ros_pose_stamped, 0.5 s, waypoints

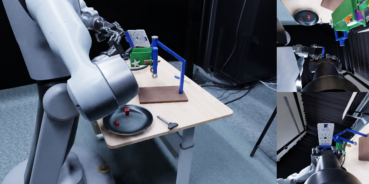R 301 4 329, 72 68 14, 34 -17 -92, 66. L 293 68 336, 25 -97 -2, 95 24 19, 23. Camera -24 -905 628, 33 81 -49, 93 -38 -1
right_pose: {position: {x: 0.3005, y: 0.0035, z: 0.3295}, orientation: {x: -0.639, y: 0.143, z: -0.419, w: 0.628}}
right_gripper: {position: 0.0658}
left_pose: {position: {x: 0.2935, y: 0.0682, z: 0.3364}, orientation: {x: 0.488, y: 0.522, z: -0.374, w: 0.591}}
left_gripper: {position: 0.0228}

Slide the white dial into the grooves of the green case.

right_pose: {position: {x: 0.3006, y: 0.0032, z: 0.3293}, orientation: {x: -0.639, y: 0.144, z: -0.419, w: 0.629}}
right_gripper: {position: 0.0526}
left_pose: {position: {x: 0.2876, y: 0.0680, z: 0.3287}, orientation: {x: 0.513, y: 0.492, z: -0.340, w: 0.616}}
left_gripper: {position: 0.0223}
